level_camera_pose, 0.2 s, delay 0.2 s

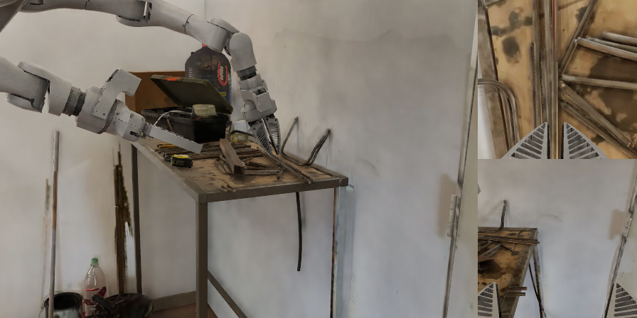R -111 213 1086, 85 40 36, 40 -3 -92, 119. L 108 317 1500, 33 94 7, -91 34 -23, 13. Camera 363, 0 22 98, 100 -1 0
R472553522585540536540497408119 L527579625533594507409534477013

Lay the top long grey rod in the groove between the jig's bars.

L528582625534594508409535478015
